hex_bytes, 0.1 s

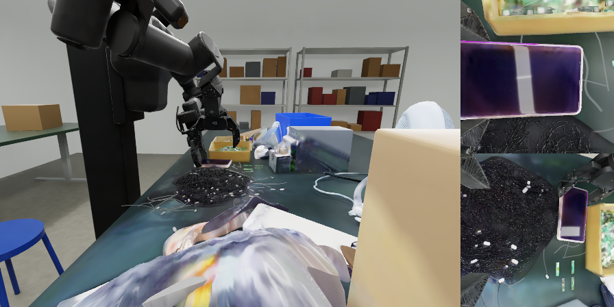R -37 184 809, 3 87 50, 100 0 -5, 108. L -131 325 1069, 26 97 -4, -15 0 -99, 98. Camera 323, 0 24 97, 100 0 0

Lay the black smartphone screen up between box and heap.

800800800800800800000800800800800800800000
